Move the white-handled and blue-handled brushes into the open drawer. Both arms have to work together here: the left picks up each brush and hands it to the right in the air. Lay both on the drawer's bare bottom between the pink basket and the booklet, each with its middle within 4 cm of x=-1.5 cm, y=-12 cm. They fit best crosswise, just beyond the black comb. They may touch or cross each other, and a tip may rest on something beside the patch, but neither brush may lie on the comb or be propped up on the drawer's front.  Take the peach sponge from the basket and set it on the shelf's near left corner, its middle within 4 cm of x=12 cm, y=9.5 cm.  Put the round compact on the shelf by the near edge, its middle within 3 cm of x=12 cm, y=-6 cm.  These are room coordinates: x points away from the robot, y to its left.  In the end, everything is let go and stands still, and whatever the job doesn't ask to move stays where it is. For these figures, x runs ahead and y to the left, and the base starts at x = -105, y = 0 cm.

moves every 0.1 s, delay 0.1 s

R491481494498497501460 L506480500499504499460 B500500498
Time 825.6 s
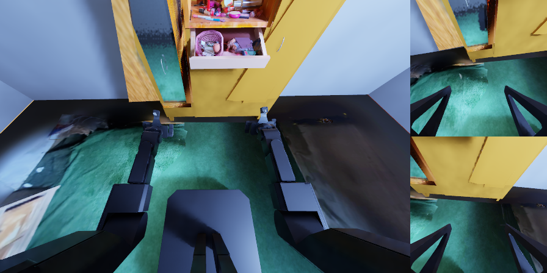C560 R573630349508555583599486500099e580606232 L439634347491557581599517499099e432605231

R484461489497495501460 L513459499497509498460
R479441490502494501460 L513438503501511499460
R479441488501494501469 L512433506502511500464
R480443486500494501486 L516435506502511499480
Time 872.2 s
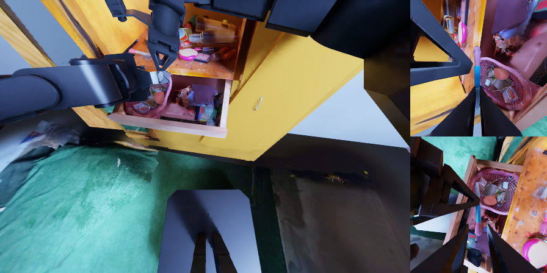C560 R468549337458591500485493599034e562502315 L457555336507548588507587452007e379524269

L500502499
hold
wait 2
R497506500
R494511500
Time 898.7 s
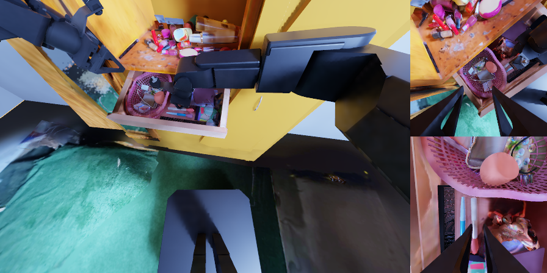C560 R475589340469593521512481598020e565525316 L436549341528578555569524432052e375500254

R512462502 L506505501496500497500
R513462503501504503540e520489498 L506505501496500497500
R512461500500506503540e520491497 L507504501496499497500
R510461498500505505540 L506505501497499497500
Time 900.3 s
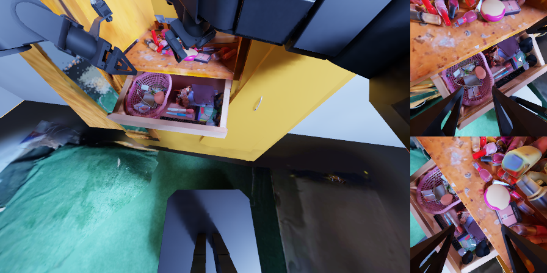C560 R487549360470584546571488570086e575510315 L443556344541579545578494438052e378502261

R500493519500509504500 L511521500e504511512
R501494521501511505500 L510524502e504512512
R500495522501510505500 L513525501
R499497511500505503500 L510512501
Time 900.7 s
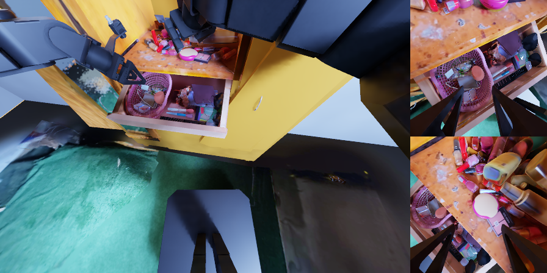C560 R487547368472582551580491559086e571511316 L446564344542580542579492439052e379505265

R500500509500505503500 L508512501
R499501509500506503500 L507514501
R498504508500505503500 L509516500
R497502507500504503500 L508514500
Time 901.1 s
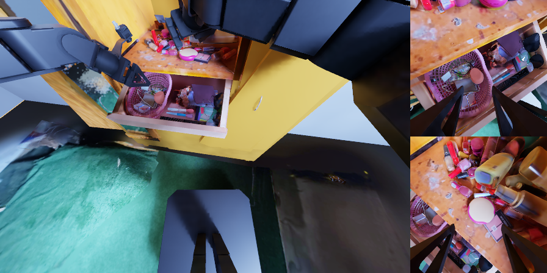C560 R487548372474581553585493553086e569512316 L448566345542580543578492438052e380506267

R499502506500504502500 L506513499
R499500507500504502500 L506513500
R499501506500504503500 L506514500
R499501506500504503500 L507513499
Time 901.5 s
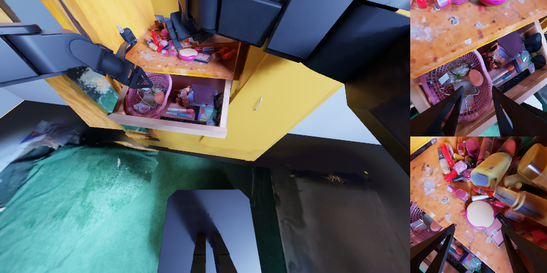C560 R486550374475580555588494548086e567514316 L449568346542579543578492438052e380507269

R499500503 L505511498
R499497501 L503509498
R499495500 L503509498
R499496500 L503509498
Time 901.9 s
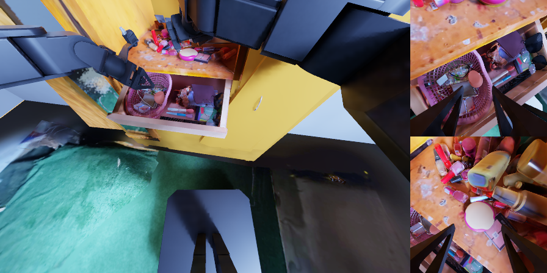C560 R486551375476580555589495546086e566515317 L450569346542580543578492438052e381507270

R499496500 L503507498
R499496500 L501503499
R499497500
R500498500
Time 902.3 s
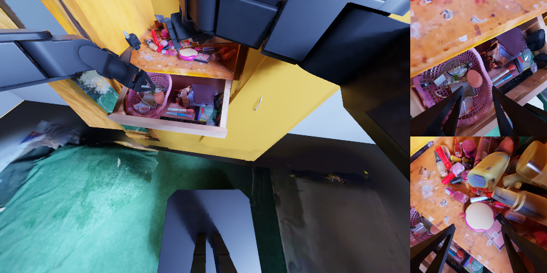C560 R486551375475580555589496545086e566515317 L451571346542580542578493438052e381508271

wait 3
R499505506 L501511505
R497511511 L502522510
R499512508 L501519507
R499514507 L500515506
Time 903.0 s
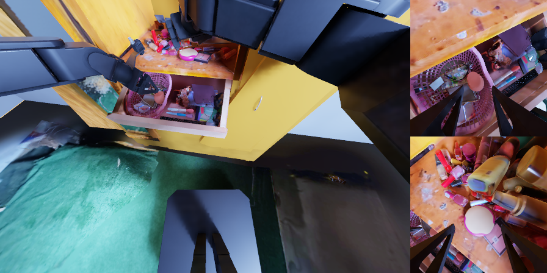C560 R485552378475579556589496546086e565515317 L452576348542580542577493437052e383509273

R499511508 L499512508
R500511507 L499515507
R500512504 L500513504
R500511504 L499510504
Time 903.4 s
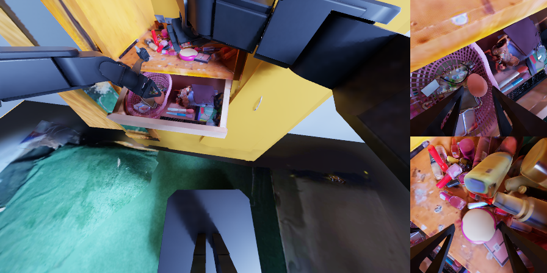C560 R485555380475579556589496545086e563517317 L452581350542580542577493437052e385512276

R499511503 L499510503
R500509502 L500507502
R500509501 L500505502
R501509501 L500506502
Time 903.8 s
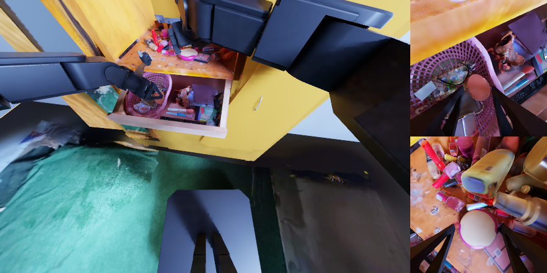C560 R485557381475579556589497545086e563519317 L452585351542580542578493437052e385513278

R500510500 L499508501
R500510500 L499508500
R500508500 L499504501
R500506500 L499502501e499505499
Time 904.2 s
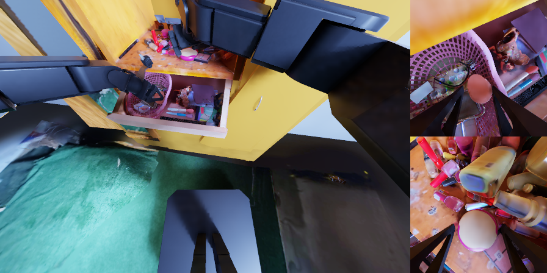C560 R485558381474579556589497545086e563520317 L452587351542580542578493437052e386514278

R500505500500500499460 L500500501501500500468e499505499
R500504500500500499460 L500501500500500500468
R500504499499500499460 L500500499500500500481
R500504500499500499460 L499500500500500500493
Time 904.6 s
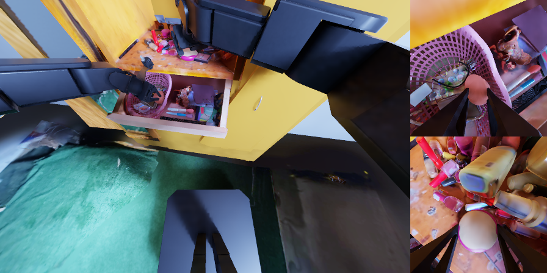C560 R485558381474579556589497545068e563520317 L452588351542580543577493437028e386515278

R500504500499500499460 L500499500500500500493
R501504499499500499460 L499500500499500500492
R501504499
R501504499
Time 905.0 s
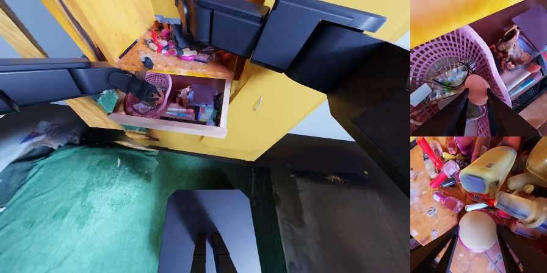C560 R484558382474579556589497545068e562520317 L452588351541581542577493437028e386515278

R501504499
R501503499
R501503499
R501503499
R501503499
R501503500
R501499499 L500485498
R500494499 L499470495
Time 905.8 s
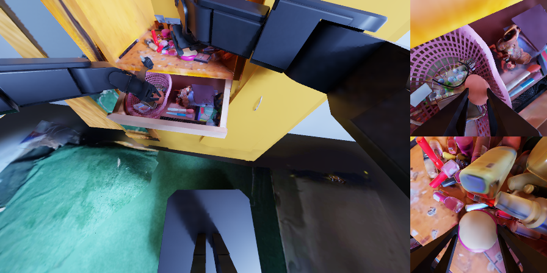C560 R484558382475579556589496545068e562520317 L452588351541581541577493437028e386515278

R500494499 L500472497
R498490500 L499464499503498500490
R497486499 L498462497500496502490
R495484498 L496453499500494505490
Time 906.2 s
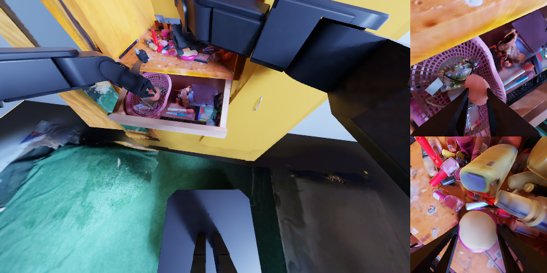C560 R485558381476580555589496545068e562519317 L449581349537584540580493441028e384511276

R493482497 L490453502500490507490
R493484497502499502490 L498467500501495503490e498492495
R491486494502499502490 L498469500500495504490e499493497
R489487490 L489468500497490508490
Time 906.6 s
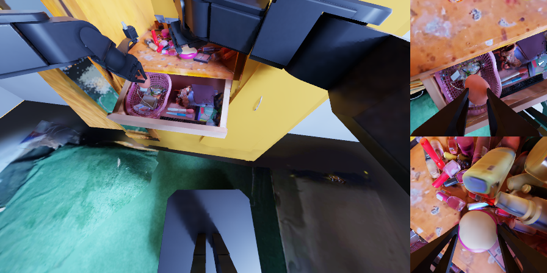C560 R484556381477580555590496544068e561518317 L444568350524588540588498452028e383506273

R488487490502498501490 L496472502500495506490
R485487489502497501490 L499465506502496506490
R485488489502498501490 L493467504498491509490
R487488492502498501490 L497471507501495506490
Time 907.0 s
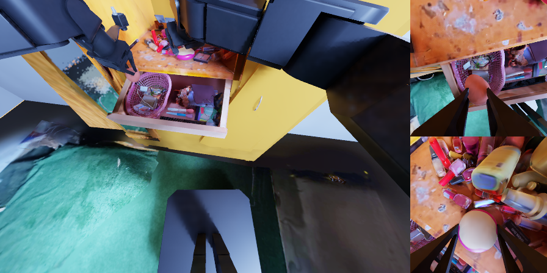C560 R481556377477581554590496544068e559517317 L438559349509593536594504466028e385502274

R484489492502498501490 L497476517501495506490
R484490494502499502490 L487481524497490509490
R487490496502498502490 L493481523501494507490
R489491497 L496484527502495505490
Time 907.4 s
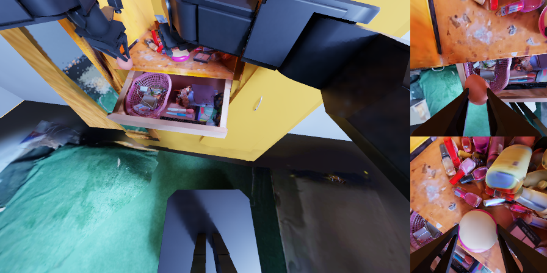C560 R476556374476581554589496545068e556517317 L435551355498595532596511475028e390496279

R492492499 L491491531499493506490
R488493497 L491489539500492507490
R489495498 L495491540500493507490e534483525
R493497500 L492495537500493506490e533484522
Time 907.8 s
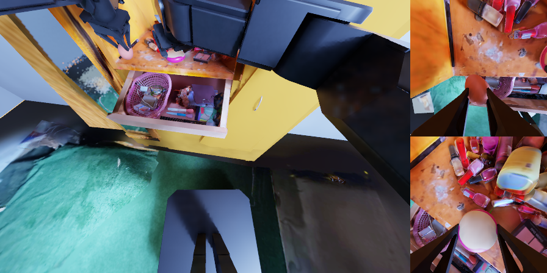C560 R472556372475581554589497546068e553517317 L433550366488595528597517483028e398493287

R496498502 L491495532500494505490
R498498502 L494494518501496503490
R499499501 L496501512
R499499501 L498508510
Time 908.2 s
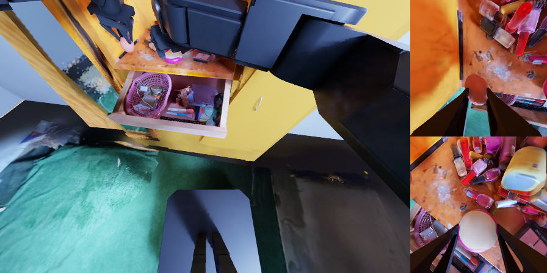C560 R471556372475580554589497546068e552518317 L431549376482595526597522490028e407491294

R499499501 L500511510e511498507
R499499501 L501512507e511497506
R498498501 L499505506
R498498501 L500502505
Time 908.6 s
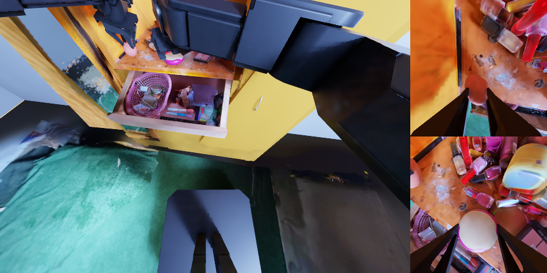C560 R471558372475580554589497546068e552518317 L430554379481595526597522490028e410491296

R499499501 L500503503
R499500502 L502507502
R499500502 L502509501
R500501501 L502508501
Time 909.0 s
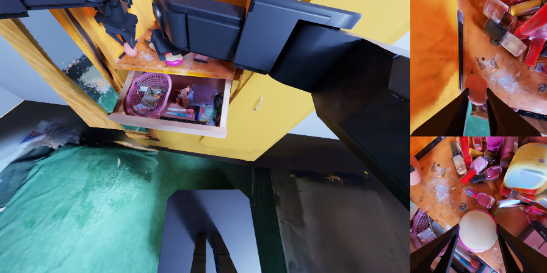C560 R471558372475580554589497546068e552519317 L429555380481595527597522491028e410492297

L502504501
L502501501
L503500501
L503500501
